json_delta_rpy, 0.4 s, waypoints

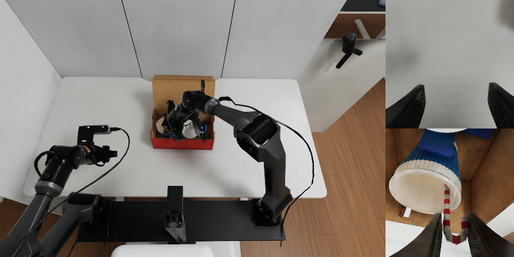R 299 67 118, -1 50 -87, -97 -21 -11, 23. L 173 290 170, 42 0 -91, 1 -100 1, 60. Camera -143 -25 933, 48 -2 -88, -1 -100 1

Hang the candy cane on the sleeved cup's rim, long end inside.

{"right": {"position": {"x": -0.7, "y": 0.9, "z": -20.8}, "rotation": {"roll": -0.5, "pitch": 0.1, "yaw": 0.4}, "grip": 0.16}, "left": {"position": {"x": 0.2, "y": 0.0, "z": 0.0}, "rotation": {"roll": 0.0, "pitch": -0.1, "yaw": 0.0}, "grip": 0.61}}
